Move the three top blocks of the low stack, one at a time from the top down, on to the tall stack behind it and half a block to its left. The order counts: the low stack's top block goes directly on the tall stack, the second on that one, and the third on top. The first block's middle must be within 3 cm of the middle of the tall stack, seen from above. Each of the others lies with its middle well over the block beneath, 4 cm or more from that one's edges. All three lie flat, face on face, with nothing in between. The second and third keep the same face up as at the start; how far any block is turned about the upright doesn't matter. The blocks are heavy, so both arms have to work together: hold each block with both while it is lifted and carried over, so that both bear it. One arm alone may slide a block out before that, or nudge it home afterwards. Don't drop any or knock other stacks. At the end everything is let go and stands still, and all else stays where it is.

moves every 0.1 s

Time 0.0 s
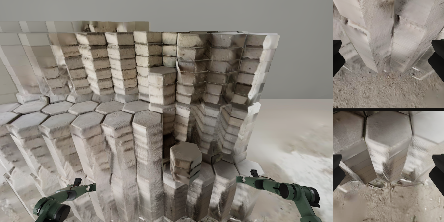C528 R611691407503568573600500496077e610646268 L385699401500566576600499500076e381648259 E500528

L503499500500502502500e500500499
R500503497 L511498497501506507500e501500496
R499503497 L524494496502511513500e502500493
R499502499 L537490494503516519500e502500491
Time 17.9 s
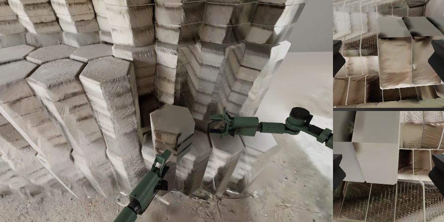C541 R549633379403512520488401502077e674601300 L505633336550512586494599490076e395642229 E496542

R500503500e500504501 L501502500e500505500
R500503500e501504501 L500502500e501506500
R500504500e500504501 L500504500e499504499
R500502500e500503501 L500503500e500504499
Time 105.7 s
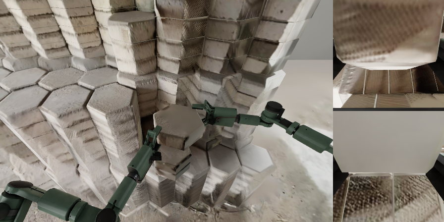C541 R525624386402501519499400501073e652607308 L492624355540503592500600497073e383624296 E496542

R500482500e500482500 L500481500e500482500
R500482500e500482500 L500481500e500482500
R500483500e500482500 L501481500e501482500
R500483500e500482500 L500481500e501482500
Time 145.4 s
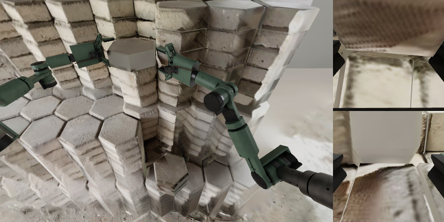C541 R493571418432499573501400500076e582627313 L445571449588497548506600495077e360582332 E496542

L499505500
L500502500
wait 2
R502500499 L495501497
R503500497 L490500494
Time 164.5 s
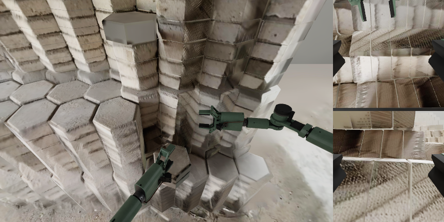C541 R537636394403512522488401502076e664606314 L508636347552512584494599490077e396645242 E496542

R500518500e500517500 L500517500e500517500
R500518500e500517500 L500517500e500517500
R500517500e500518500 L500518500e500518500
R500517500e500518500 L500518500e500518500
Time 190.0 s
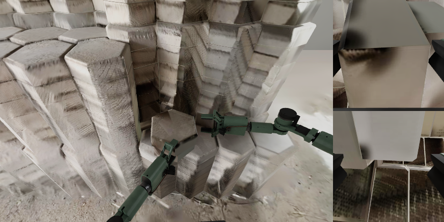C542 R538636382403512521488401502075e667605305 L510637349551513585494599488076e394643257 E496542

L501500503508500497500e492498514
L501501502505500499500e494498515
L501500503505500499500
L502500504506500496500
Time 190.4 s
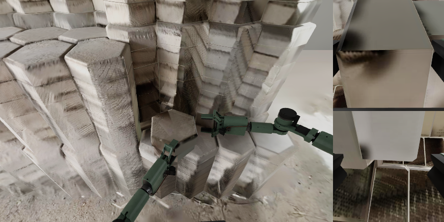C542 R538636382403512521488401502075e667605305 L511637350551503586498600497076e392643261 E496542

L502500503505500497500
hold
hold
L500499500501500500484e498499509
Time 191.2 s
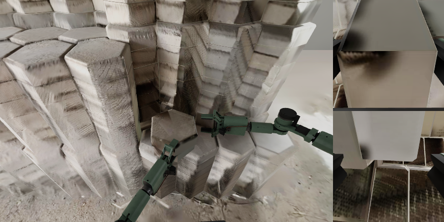C542 R538636382403512521488401502075e667605305 L511637350551500586500600501073e391642265 E496542

hold
hold
L500497500
L500493500
L500492500
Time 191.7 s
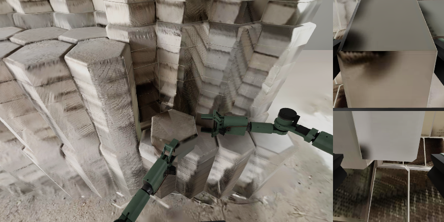C542 R538636382403512522488401502075e667605305 L511636350551501586499600500073e391642265 E496542

L500492500
L500491500
L500490500
L500493500e499499507
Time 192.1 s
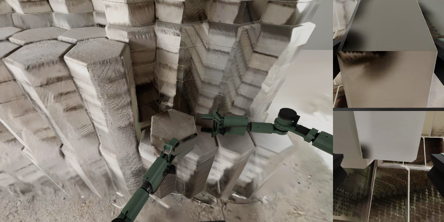C542 R538636382403512521488401502075e667605305 L510635350551503586498600498073e392642264 E496542

L500496500e499499507
L500496500
L500496499
L500496499
L500496500
L501496500
L501496499
L500496499
L500496500
L501496500
L501496499
L500496499
L501496499
L502496499
L501496498
L501496498
L502496498
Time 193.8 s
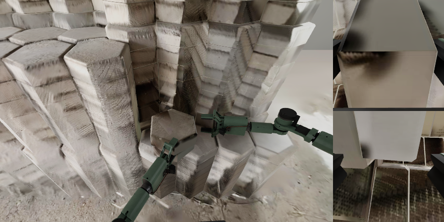C542 R538636382403512521488401502075e667605305 L510635350550503586498600498073e392642266 E496542

L502496497
L502496498e502499507
L502496498e502499508
L502495498
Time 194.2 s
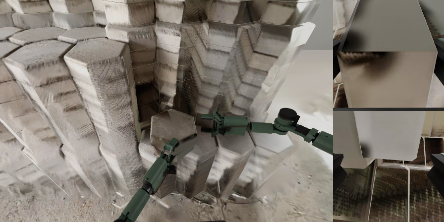C542 R538636382403512521488401502075e667605305 L510635350550503587498600498073e392642267 E496542

L502496497
L503496497501499500490
L503496497
L503496497e501499507
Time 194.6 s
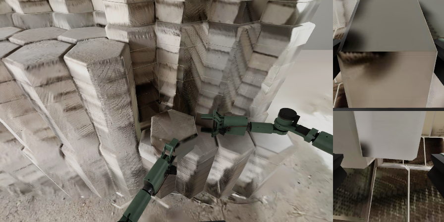C542 R538636382403512522488401502075e667605305 L511635350548503587498600498073e393642266 E496542

L502496497e500498509
L503495497
L503496497
L503496497
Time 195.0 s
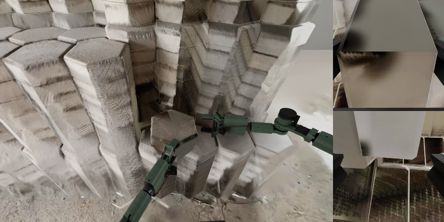C542 R538636382403512521488401502075e666605305 L511635349548503588498600497073e393641268 E496542

L503496497
L503496497
L503496497
L503496497e502499507
L503496497e502499507
L503495497
L500500500500500500490 B500500500
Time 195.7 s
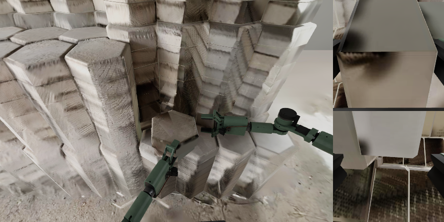C542 R538636382403512521488401502075e667605305 L512636348548503587498600497073e394641269 E496542

L500500500500500500490
L502490500
L498497503
L500497500
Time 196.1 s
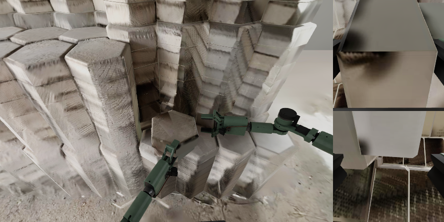C542 R538636382403512521488401502075e667605305 L512636348549503587498600497073e393641269 E496542

L501497500
L501497500
L501497499501500500514
L501497500
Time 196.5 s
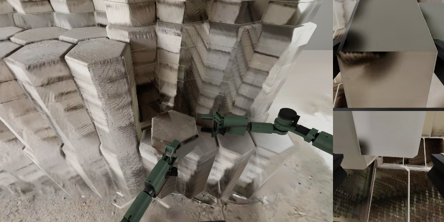C542 R538636382403512521488401502075e667605305 L512636348549504587498600497074e393641269 E496542

L500498500
L500498499
L501497499
L500497500
L500498500
L501498499
L501498499
L500498499
L500498499
L501498500
L501498500
L500498499
L500498499
L501498500
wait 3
L500498499499500500486
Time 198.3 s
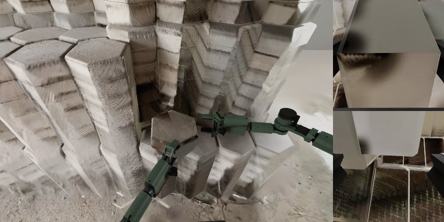C542 R538636382403512521488401502075e667605305 L511636349549504587498600497075e393641269 E496542

L500497499498500500486
L501495499499500500487
L501494500500500500488
L501496500500500500488
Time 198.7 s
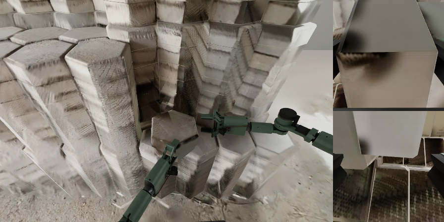C542 R538636382403512521488401502075e667605305 L511635349549506587497600494073e394641269 E496542

L500497499501500500488e499499505
L500497499e498499505
L501497500
L501498500
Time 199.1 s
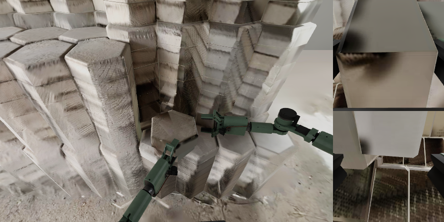C542 R538636382403512521488401502075e667605305 L511635349548506587497600494073e394641270 E496542

L500498500
L501497499
L501497499
L501498500
L501498500
L501497499
L501497499
L501498500
L503498499
L505497498
L505497498
L506497498
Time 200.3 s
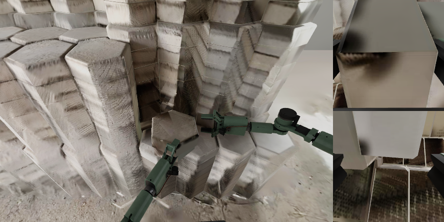C542 R538636382403512521488401502075e667605305 L512635349548506588497600495073e395641270 E496542

L506497498
L506498498500499500490
L506497498e508498508
L507497498e505497510
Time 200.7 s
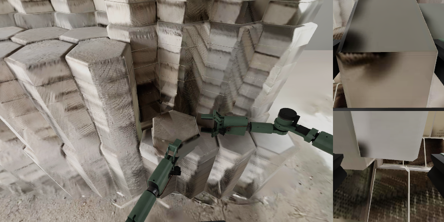C542 R538636382403512521488401502075e667605305 L514635349546507588497600494073e398641271 E496542

L507497498
L507497498
L507498498501500499490
L507498498
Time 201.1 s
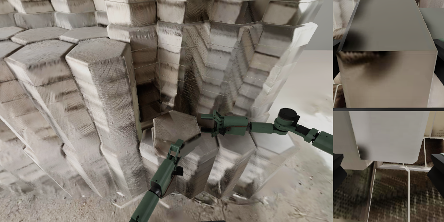C542 R538636382403512521488401502075e667605305 L515635348546506589498600494073e400640272 E496542

L507497498e507498508
L507497498501500500490e508497509
L508497499
L508497498
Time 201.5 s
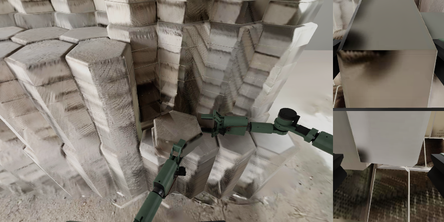C542 R538636382403512521488401502075e667605305 L518635348545506589498600494073e403640274 E496542

L507498498501500501490
L507498499
L508497499e509497509
L507498499501500501490e509496510
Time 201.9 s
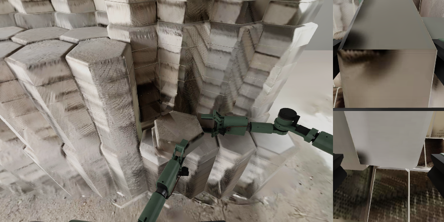C542 R538636382403512521488401502075e667605305 L520635348544506589499600494073e406639275 E496542

L507499499
L506500499502500500490
L504502500
L503505501
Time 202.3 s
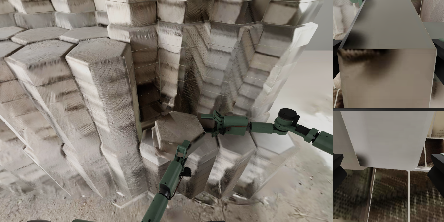C542 R538636382403512521488401502075e667605305 L522635348544504590500600495073e407638276 E496542

L502507502502500500490e502496510
L501508502e501496512
R501500501 L501507502502500501504
L500507502
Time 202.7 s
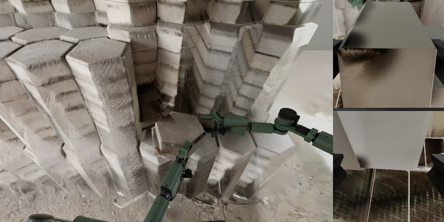C542 R538636382403512521488401502075e667605305 L523637347545501589501600499073e408637279 E496542

R502500502 L500505502501500500514
R503500503 L500503501
R504500504 L499503500 B500500494
R504500504500499500500 L498503499e500498506 B500500495
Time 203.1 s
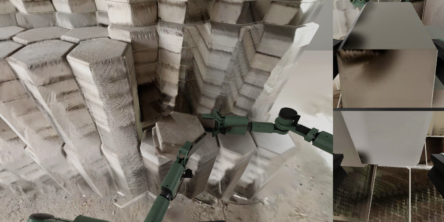C542 R540636383403512522488401502075e667605305 L524637348546499589500600500073e408637279 E496542

R503500504 L497503495e499498505
R503500503 L496502493
R502500502 L495502492
L495502492
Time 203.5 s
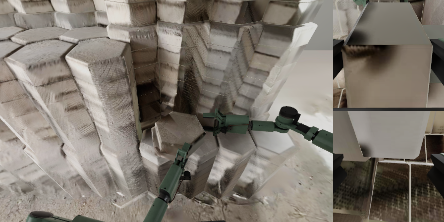C542 R541636384403512521488401502075e666604305 L522637345545499589501600500073e407637280 E496542

R501500501 L496502493
L497502494
L497502495
R501500500 L497502495
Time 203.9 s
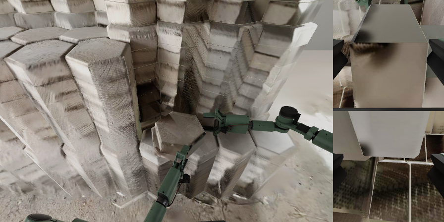C542 R541636384403512521488401502075e666604305 L521636343545499589501600500073e406637279 E496542

R501499500 L498502497e500499505
R500500501 L498502498e500498506
L498501498
R501500500 L497502496
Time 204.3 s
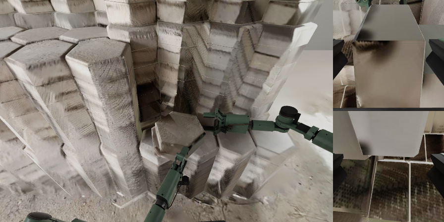C542 R541636384403512521488401502075e666604305 L520636341545499589501600501073e406637280 E496542

L497503496
R500500501 L498502497
L498502496
R501500501 L498502496
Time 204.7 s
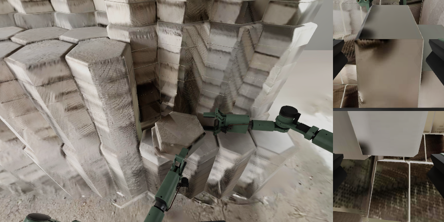C542 R541636385403512521488401502075e666604305 L519636339545499589501600500073e405638279 E496542

L497502497
L497502496
L498503496
L498502497e500499504
